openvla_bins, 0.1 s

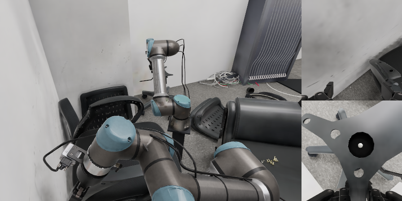R 22 -294 2049, 9 85 51, -32 51 -80, 31. L -217 273 616, -47 67 57, 22 -54 81, 88. Camera 1322, 0 -82 -57

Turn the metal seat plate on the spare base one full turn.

131 126 131 129 141 136 0 128 128 128 128 128 128 255
